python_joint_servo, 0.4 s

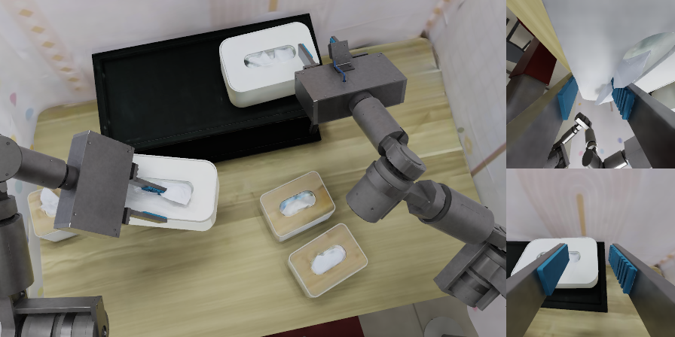R joints 142 -96 42 83 -7 -80 -129, 597 -178 329, 86 5 -50, 3 -100 -6, 48. L joints -136 -102 97 -75 -43 120 -107, 418 146 261, -23 -60 -77, 94 -34 -2, 39. Camera 210 37 1063, 27 -7 -96, -25 -97 0
right.servo_j([2.486, -1.676, 0.737, 1.447, -0.130, -1.401, -2.259])
right.gripper.move(0.048)
left.servo_j([-2.366, -1.773, 1.695, -1.317, -0.752, 2.095, -1.863])
left.gripper.move(0.039)

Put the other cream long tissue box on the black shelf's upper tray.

right.servo_j([2.489, -1.677, 0.741, 1.452, -0.126, -1.400, -2.260])
right.gripper.move(0.047)
left.servo_j([-2.453, -1.795, 1.720, -1.273, -0.672, 1.867, -2.173])
left.gripper.move(0.000)
